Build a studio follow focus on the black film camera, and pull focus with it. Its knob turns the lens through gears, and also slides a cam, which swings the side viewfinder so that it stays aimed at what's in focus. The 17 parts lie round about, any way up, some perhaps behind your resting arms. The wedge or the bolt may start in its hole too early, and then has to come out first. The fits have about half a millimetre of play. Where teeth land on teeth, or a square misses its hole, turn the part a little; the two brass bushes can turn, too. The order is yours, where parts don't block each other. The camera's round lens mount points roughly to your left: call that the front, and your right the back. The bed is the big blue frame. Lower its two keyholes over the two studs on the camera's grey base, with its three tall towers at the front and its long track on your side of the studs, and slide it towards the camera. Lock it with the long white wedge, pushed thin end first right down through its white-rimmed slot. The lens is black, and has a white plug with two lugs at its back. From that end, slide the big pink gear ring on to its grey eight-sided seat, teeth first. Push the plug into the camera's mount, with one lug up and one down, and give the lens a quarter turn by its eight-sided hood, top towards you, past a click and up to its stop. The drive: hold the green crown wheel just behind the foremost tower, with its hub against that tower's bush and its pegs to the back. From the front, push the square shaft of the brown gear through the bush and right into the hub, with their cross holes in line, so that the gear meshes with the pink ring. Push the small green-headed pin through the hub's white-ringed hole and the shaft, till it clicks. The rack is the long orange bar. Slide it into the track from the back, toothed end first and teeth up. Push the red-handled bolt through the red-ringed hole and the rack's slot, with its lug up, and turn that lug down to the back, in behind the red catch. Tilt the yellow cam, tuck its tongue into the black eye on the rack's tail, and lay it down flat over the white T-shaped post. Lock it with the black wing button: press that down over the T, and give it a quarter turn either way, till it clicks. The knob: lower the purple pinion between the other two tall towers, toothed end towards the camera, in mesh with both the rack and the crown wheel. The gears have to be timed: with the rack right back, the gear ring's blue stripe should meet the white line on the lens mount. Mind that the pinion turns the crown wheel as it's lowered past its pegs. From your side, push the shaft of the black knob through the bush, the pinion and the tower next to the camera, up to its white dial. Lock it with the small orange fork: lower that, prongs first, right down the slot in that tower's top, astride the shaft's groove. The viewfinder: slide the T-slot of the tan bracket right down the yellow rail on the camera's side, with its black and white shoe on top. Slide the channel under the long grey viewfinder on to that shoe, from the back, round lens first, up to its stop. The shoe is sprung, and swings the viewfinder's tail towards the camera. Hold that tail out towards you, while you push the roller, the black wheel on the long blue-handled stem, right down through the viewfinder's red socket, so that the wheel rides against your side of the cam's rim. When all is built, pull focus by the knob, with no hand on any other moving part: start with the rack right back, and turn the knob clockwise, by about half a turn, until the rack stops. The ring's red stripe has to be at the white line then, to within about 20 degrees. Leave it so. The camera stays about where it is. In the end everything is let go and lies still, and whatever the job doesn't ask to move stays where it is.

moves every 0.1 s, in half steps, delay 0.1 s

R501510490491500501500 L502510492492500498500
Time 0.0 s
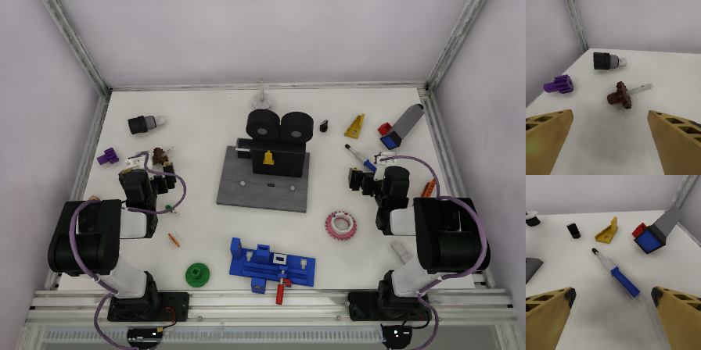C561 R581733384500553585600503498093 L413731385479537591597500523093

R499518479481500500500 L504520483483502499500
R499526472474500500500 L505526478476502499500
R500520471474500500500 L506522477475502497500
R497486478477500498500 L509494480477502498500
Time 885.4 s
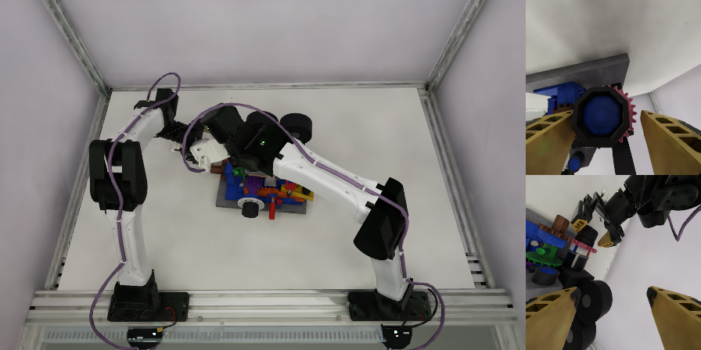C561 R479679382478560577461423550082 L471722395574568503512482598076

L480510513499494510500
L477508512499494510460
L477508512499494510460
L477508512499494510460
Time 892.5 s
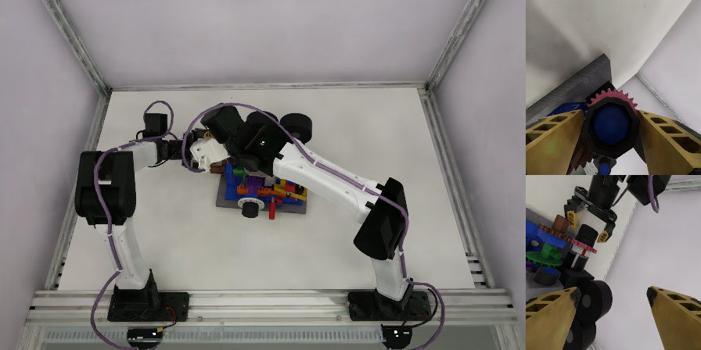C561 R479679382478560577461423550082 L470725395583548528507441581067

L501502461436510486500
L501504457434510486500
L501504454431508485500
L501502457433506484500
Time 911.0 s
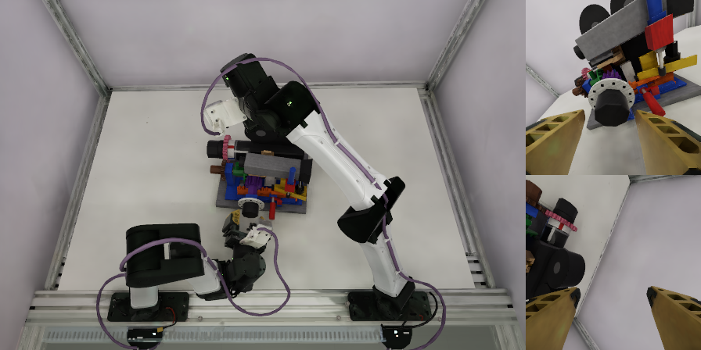C561 R489659391478560577461423550082 L487725347508507599590543490063

L512500518502508506500
L511504517501506504500
L510506515501506504500
L510506512499506503500
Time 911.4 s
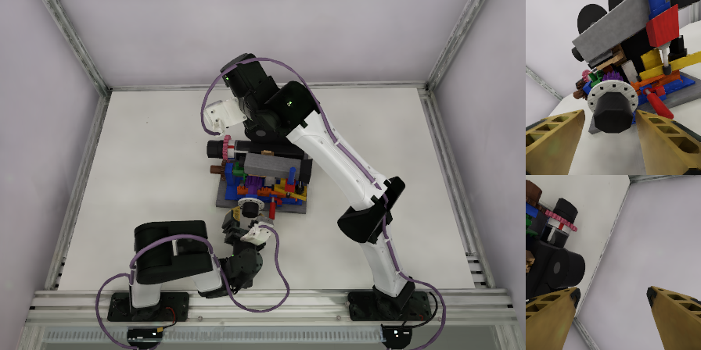C561 R489659391478560577461423550082 L486725349507506600588547491063

L513500508498508501500
L514496507499508498495
L515496505499508498495
L513496506499508498494
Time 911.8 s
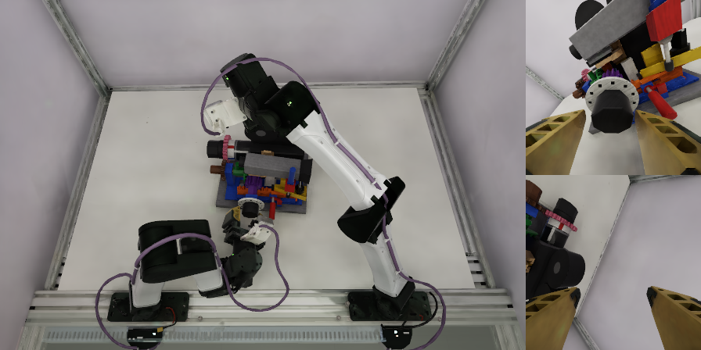C561 R489659391478560577461423550082 L486726350507506600587548491060

L513496506499508498494
L512496504499506498494
L509496503501504497494
L508494502501502497494
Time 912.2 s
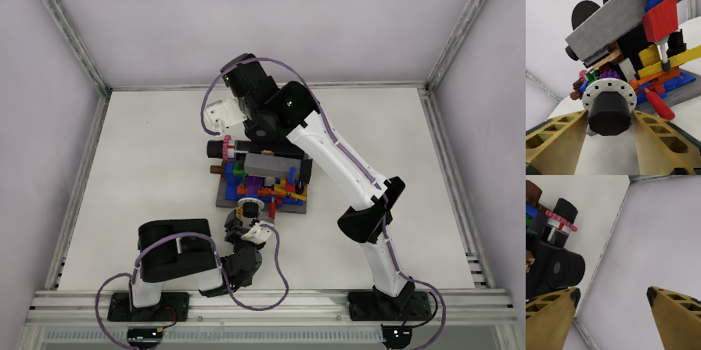C561 R489659391478560577461423550082 L487727350509507599587548489051

L506494501501500497494
L503496501502500499494
L503496501502500499494
L501496502501500497494
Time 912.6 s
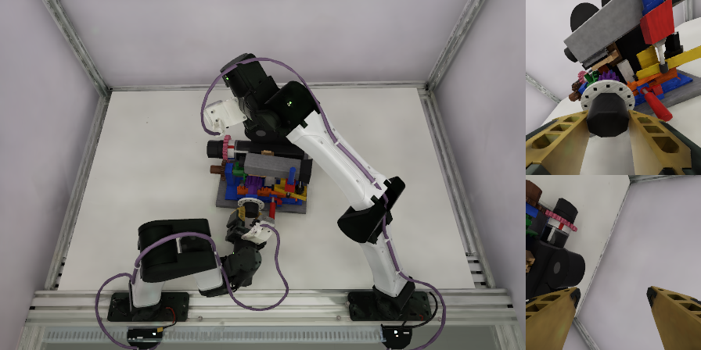C561 R489659391478560577461423550082 L487726351511506599587548488043

L501498502501498497494
L501498502501498497495
L501498502501498497495
L501498502501498497507
hold
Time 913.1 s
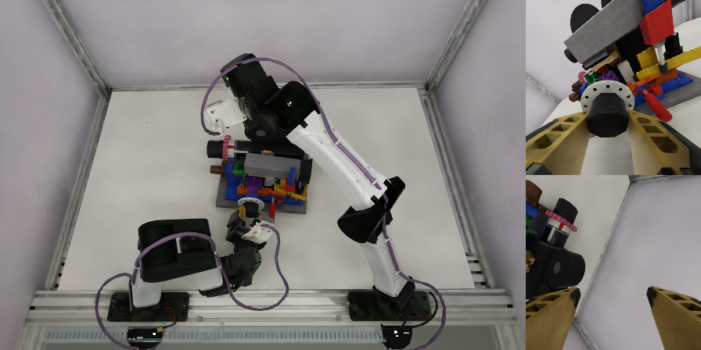C561 R489659391478560577461423550082 L487726351511506599587548488042

hold
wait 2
L500500500499498484500
L500500500496496469500
L500500500495496456500
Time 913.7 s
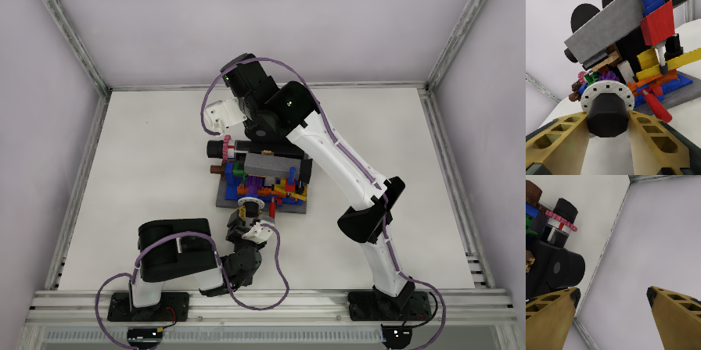C561 R489659391478560577461423550082 L488726351510506599588546488043

L500500500495496448500
L500498500494496447500
L500498500495496444500
L500498500493496442500
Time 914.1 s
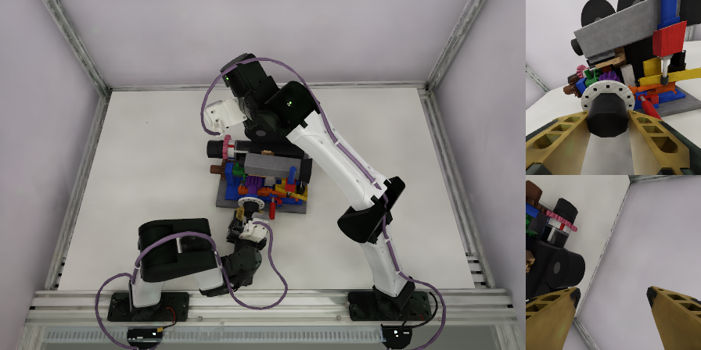C561 R489659391478560577461423550082 L488727351510506599596525489043

L499498498493496442500
L499498498493496442500
L499498498493496442500
L499498498493496442500
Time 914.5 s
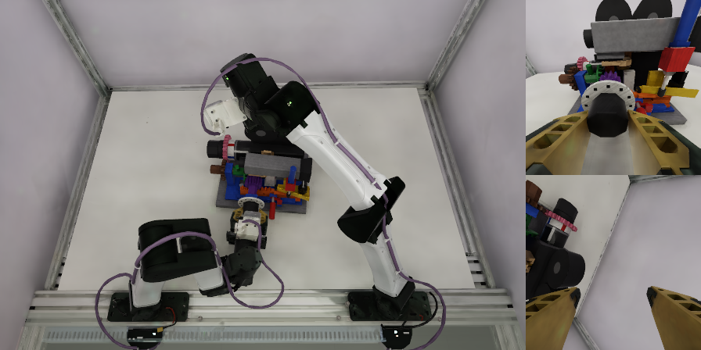C561 R489659391478560577461423550082 L489728350509506599600499491042

L497498499493496442500
L497498499493496442500
L497498499493496442500
L497498499493496442500
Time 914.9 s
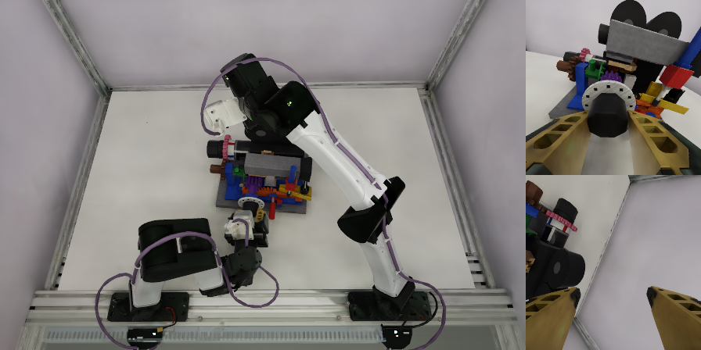C561 R489659391478560577461423550082 L491728350509507599596473494042

L497498499493494442500
L497498499493494442500
L496500501493494442500
L494500499495494444500
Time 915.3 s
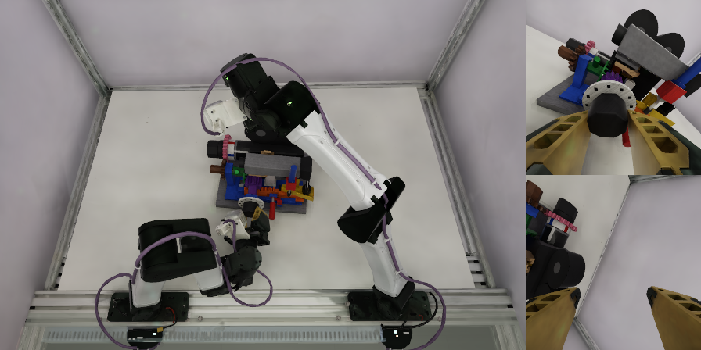C561 R489659391478560577461423550082 L492728350508507599585448497042

L494500499495494444500
L494500499493494442500
L494500499493494442500
L494500499493494442500
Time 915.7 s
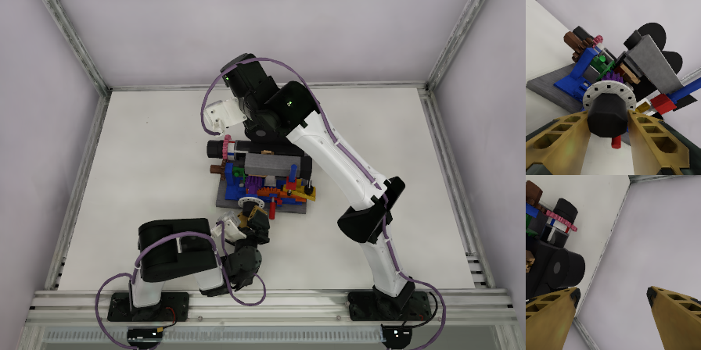C561 R489659391478560577461423550082 L493728350508508599569427500042

L494500499495494444500
L493500500495494444500
L493500500495494444500
L493502500494494447500
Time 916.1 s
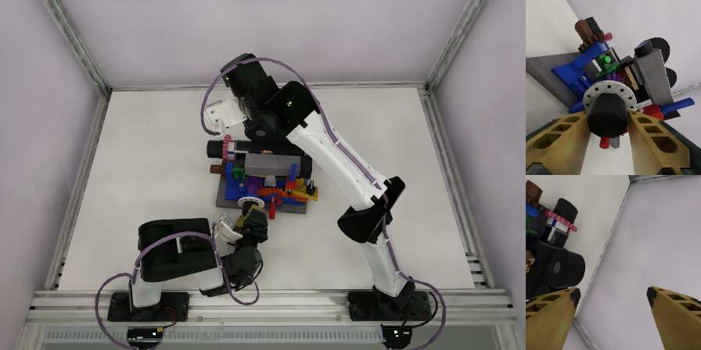C561 R489659391478560577461423550082 L494727350508509599547412504043

L493502500494494447500
L493502500495496460500
L493504500497496473500
L494504499497498481500
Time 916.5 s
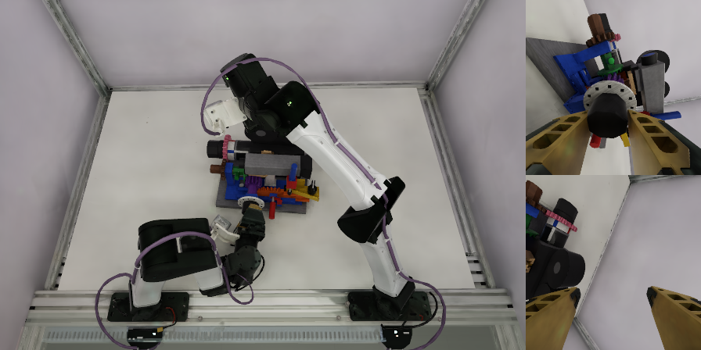C561 R489659391478560577461423550082 L495726350508509599528404506043

L494504499497498485500
L494504499498498487500
L494504499498498487500
L494504499497498488500
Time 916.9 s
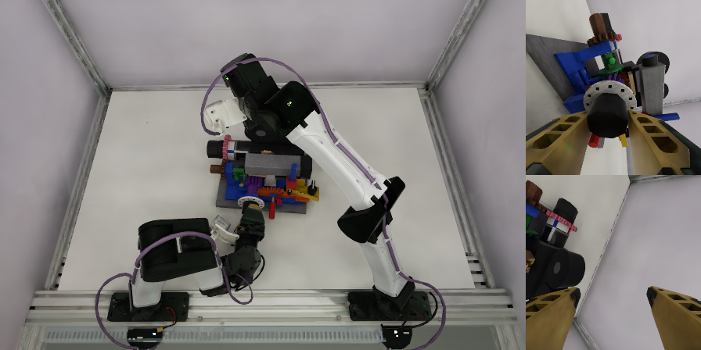C561 R489659391478560577461423550082 L495726350508509599526404507043

L493504500498498489500
L494504499498498494500
L493504500
L493504500
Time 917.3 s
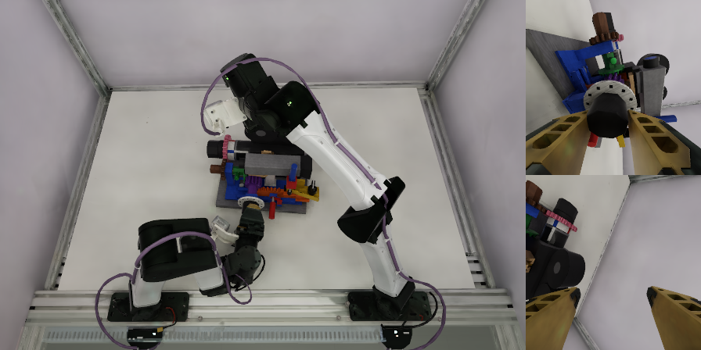C561 R489659391478560577461423550082 L495726350508509599521403507043

L494504499
L494504499
L494504499
L494504499
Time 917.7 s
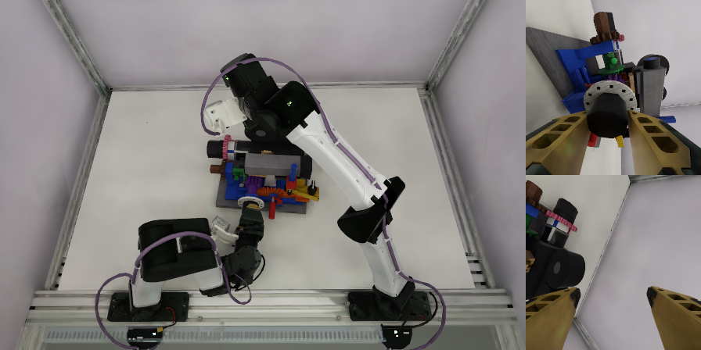C561 R489659391478560577461423550082 L495726350508509599520402507043

L493504500
L494502499
L493504500501500521500
L493506500501500538500
L494504502503502553500
L496502501505502563500
L496502501506504575500
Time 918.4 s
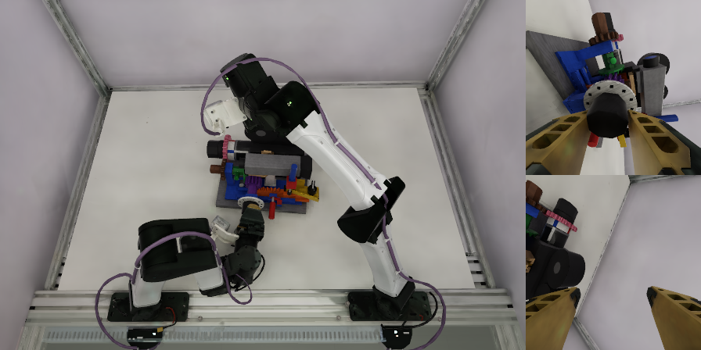C561 R489659391478560577461423550082 L495726350508509599525403507043

L497502502507504581500
L497502502508504586500
L497502502507506588500
L498502501507506588500
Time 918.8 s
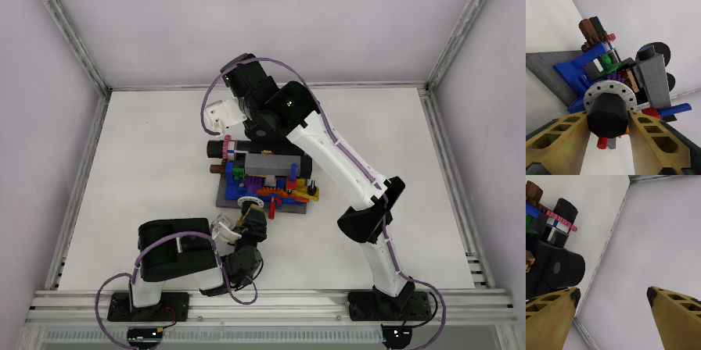C561 R489659391478560577461423550082 L494727350508509599547412504043

L498502501507506588500
L500500500507506588500
L500500500507506588500
L500500500507506588500
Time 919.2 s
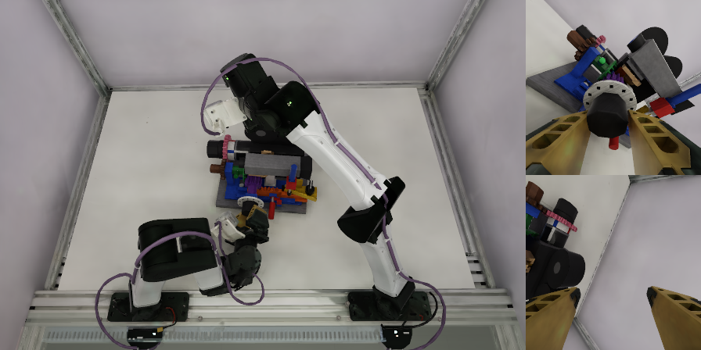C561 R489659391478560577461423550082 L493728350507508599569428501043

L500500500507506588500
L500500500508506590500
L500500500510508589500
L500500500509508587500
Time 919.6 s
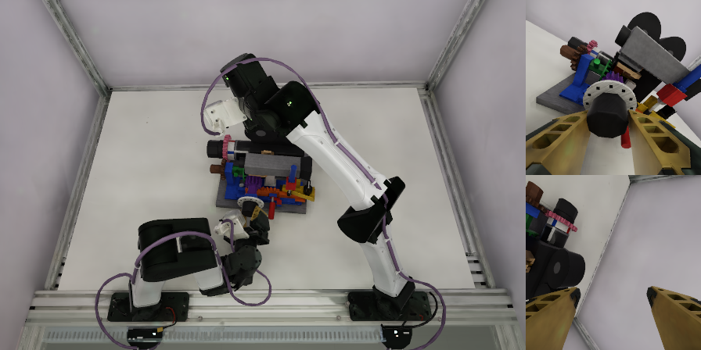C561 R489659391478560577461423550082 L491728351508507599587451497043

L500500500508508586500
L503498501510508584500
L503498501510508584500
L503498501510508584500
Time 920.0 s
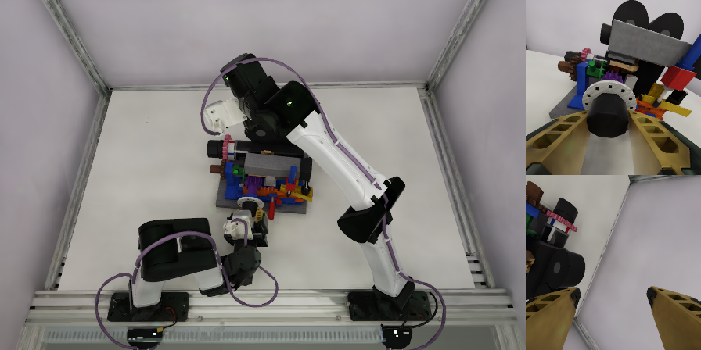C561 R489659391478560577461423550082 L490728351508507599597479493043

L503498501508508583500
L503498501508508583500
L503498501507508581500
L503498501508508583500
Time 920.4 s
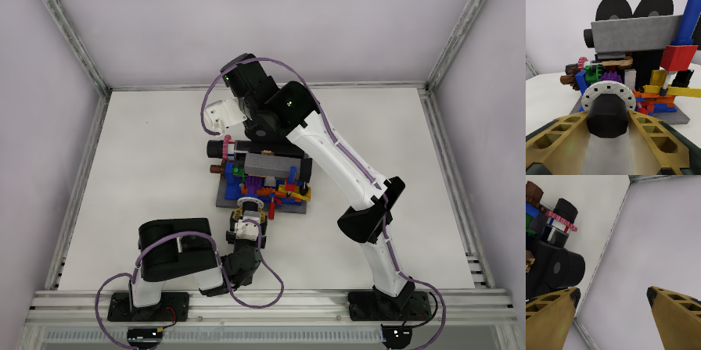C561 R489659391478560577461423550082 L488728351509506599599507491042

L503498501508508583500
L504498499506508568500
L504498499505506552500
L504498499505506540500
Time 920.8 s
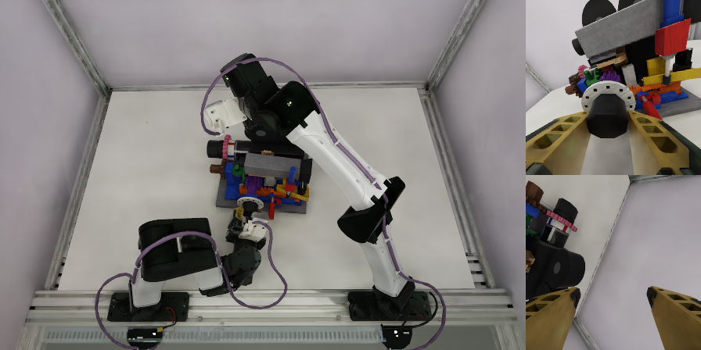C561 R489659391478560577461423550082 L487727351509506599595530490042

L504498499503504534500
L504498499502504529500
L504500499503504527500
L504498499502504525500
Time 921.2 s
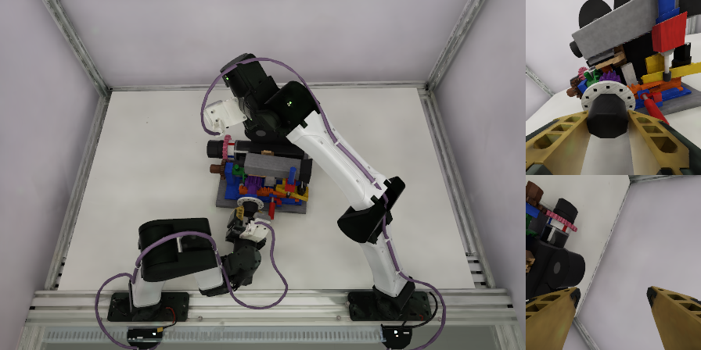C561 R489659391478560577461423550082 L487726351509506599593536489042

L504498499503504522500
L504500499502504518500
L504500499502504513500
L504500499500502507500
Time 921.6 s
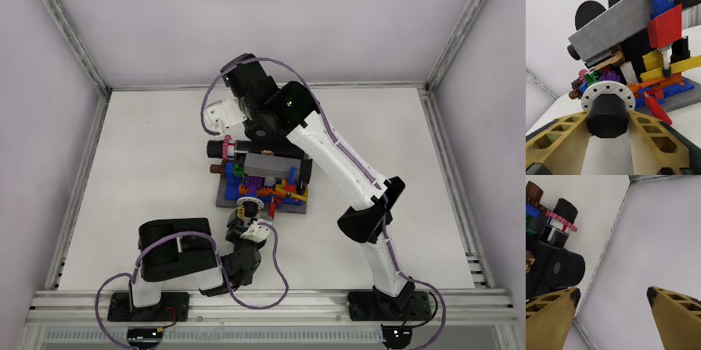C561 R489659391478560577461423550082 L487726351509506599590543489042

L504500499
L504500499
L504500499
L504500499503504515500
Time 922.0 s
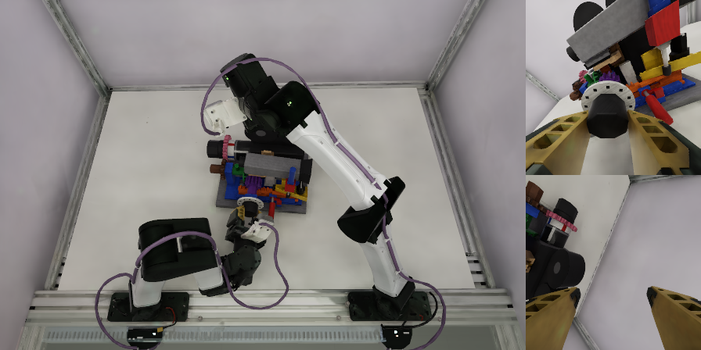C561 R489659391478560577461423550082 L487726351509506599588545489042

L504500499504504531500
L504500499505506544500
L504500499504506550500
L504500499505506552500
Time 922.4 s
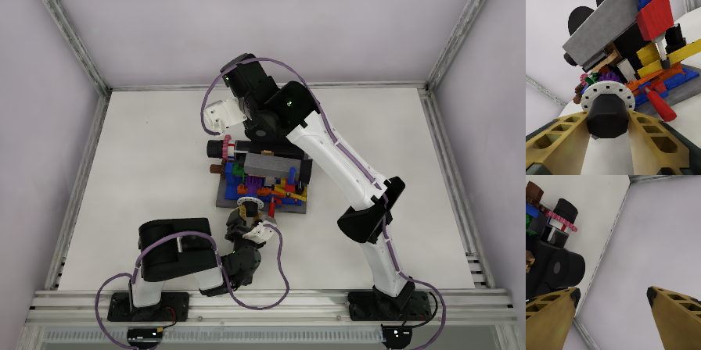C561 R489659391478560577461423550082 L487725351510506599580558489042

L504500499504506554500
L504500499505508556500
L504500499504508557500
L504500499504508557500
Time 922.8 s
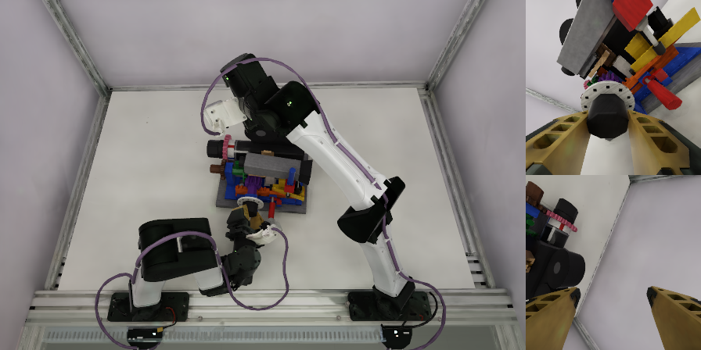C561 R489659391478560577461423550082 L486724351510506599562578489042

L504502499504508557500
L504502499505506559500
L504502499505506559500
L504502499505508559500
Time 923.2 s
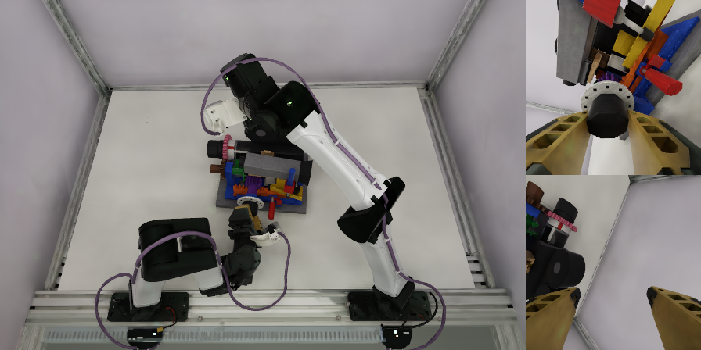C561 R489659391478560577461423550082 L486723352511506599538592490043

L506504498505508559500
L506504498504508557500
L504504499504508557500
L504504499504508557500
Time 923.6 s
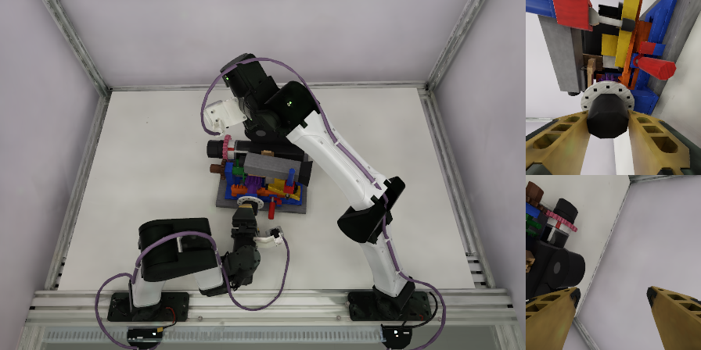C561 R489659391478560577461423550082 L487721352511506599511599492043

L504506499503508560500
L504506499503506560500
L504506499503506560500
L504506499504508557500
